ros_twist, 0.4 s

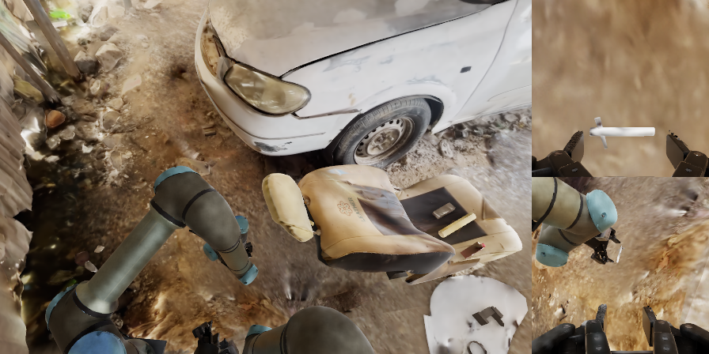R 115 115 205, 65 12 -75, -60 -53 -61, 40. L 480 118 -120, -6 11 -99, -46 88 13, 84. Camera -51 -57 1171, 63 4 -78, 7 -100 0

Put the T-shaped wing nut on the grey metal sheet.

right_twist: {linear: {x: 0.000, y: 0.000, z: 0.000}, angular: {x: 0.00, y: 0.00, z: 0.00}}
right_gripper: {position: 0.040}
left_twist: {linear: {x: 0.000, y: 0.000, z: -0.014}, angular: {x: 0.00, y: 0.00, z: 0.00}}
left_gripper: {position: 0.084}
